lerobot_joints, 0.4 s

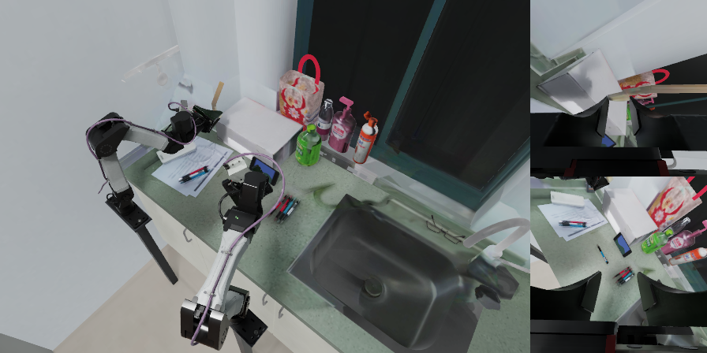R joints 22 58 61 -26 -25 -32, 278 -134 487, 60 71 -36, 79 -50 35, 71. L joints -11 96 47 47 -26 -66, 492 257 408, 97 25 -3, 13 -39 91, 40. Camera -149 -566 1312, 46 40 -79, 65 -76 0
{"right_j1.pos": 22.5, "right_j2.pos": 57.6, "right_j3.pos": 60.7, "right_j4.pos": -26.4, "right_j5.pos": -25.2, "right_j6.pos": -32.2, "right_grip.pos": 81, "left_j1.pos": -11.4, "left_j2.pos": 95.6, "left_j3.pos": 47.0, "left_j4.pos": 46.5, "left_j5.pos": -25.7, "left_j6.pos": -66.4, "left_grip.pos": 46}

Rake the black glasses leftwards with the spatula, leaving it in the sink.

{"right_j1.pos": 22.5, "right_j2.pos": 57.6, "right_j3.pos": 60.7, "right_j4.pos": -26.4, "right_j5.pos": -25.2, "right_j6.pos": -32.2, "right_grip.pos": 81, "left_j1.pos": -15.1, "left_j2.pos": 97.5, "left_j3.pos": 46.4, "left_j4.pos": 52.9, "left_j5.pos": -17.2, "left_j6.pos": -56.9, "left_grip.pos": 0}
